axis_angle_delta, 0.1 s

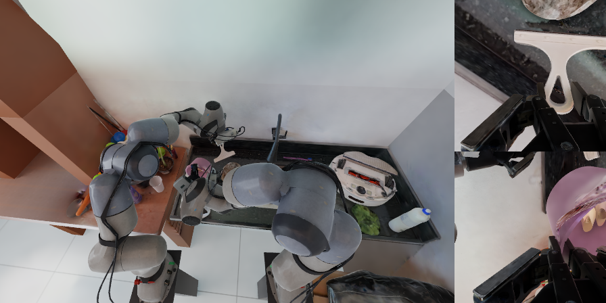R 421 142 255, 93 13 -33, -35 6 -94, 10. L 657 23 174, 19 -5 -98, -53 83 -15, 35. Camera -126 -64 1058, 63 4 -78, 3 -100 -3

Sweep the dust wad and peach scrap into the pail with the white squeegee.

right position: -1.0 1.1 -3.5; rotation: -0.33 -0.85 0.40 11.0; gripper: 0.0
left position: -0.3 0.2 0.2; rotation: 0.88 -0.48 0.04 0.3; gripper: 0.0
